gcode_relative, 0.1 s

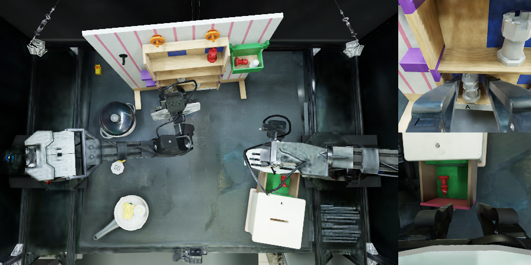R -17 -228 138, -17 -23 -96, 13 96 -25, 36. L 248 82 117, 94 23 -26, 23 -97 -3, 26. Camera 15 -2 855, 11 -1 -99, 0 -100 1

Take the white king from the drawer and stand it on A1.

T1 G91 G1 X0.0 Y0.0 Z0.0 A0.0 B0.0 C0.0 S36.3
T2 G91 G1 X0.0 Y0.0 Z0.0 A0.0 B0.0 C0.0 S31.9
